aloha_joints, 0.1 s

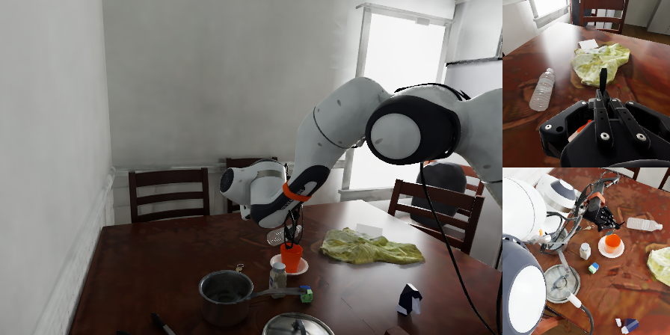R joints 8 38 -18 -93 -52 112 -56, 628 -281 219, -20 -85 -48, -98 21 2, 7. Camera 182 570 602, 59 -77 -22, -79 -62 5
[0.148, 0.670, -0.319, -1.623, -0.905, 1.949, -0.979, 0.08]

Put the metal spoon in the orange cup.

[0.157, 0.794, -0.360, -1.533, -0.948, 1.892, -0.918, 0.00]
